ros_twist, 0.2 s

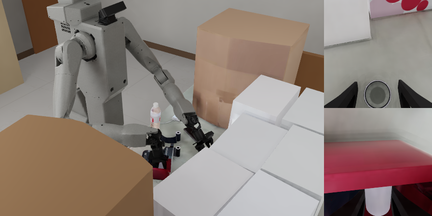R 592 -204 40, 14 7 -99, 89 43 16, 31. L 759 43 42, 75 -23 -62, -29 -96 0, 51. Camera 1328 -1269 1315, -47 68 -56, 82 57 0

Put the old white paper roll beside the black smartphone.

right_twist: {linear: {x: 0.000, y: 0.000, z: 0.000}, angular: {x: 0.00, y: 0.00, z: 0.00}}
right_gripper: {position: 0.026}
left_twist: {linear: {x: 0.000, y: 0.006, z: -0.004}, angular: {x: 0.00, y: 0.00, z: 0.00}}
left_gripper: {position: 0.052}
